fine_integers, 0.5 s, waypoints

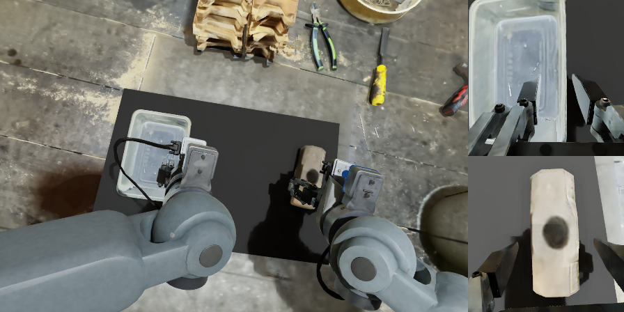R 415 -154 75, 42 -2 -91, -2 -100 2, 81. L 392 136 79, 41 23 -88, 8 -97 -21, 34. Camera 292 64 699, 22 -6 -97, 20 -97 10
41455,-15429,7522,30468,-214,6773,8083,39191,13605,7948,-28453,-490,-6246,3419

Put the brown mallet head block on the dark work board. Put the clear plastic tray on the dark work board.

39350,-17092,16722,30555,-195,6877,8129,36825,15156,16948,-28618,-370,-6313,3476
